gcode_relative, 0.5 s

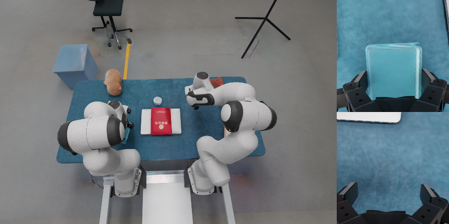R 466 -231 114, 0 1 -100, 100 3 0, 85. L 306 280 65, 0 1 -100, -21 -98 -1, 71. Camera -189 -10 1253, 46 -2 -89, -3 -100 1

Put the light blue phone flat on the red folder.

T2 G91 G1 X10.1 Y-26.1 Z3.7 A0.1 B-0.1 C-0.1 S30.8
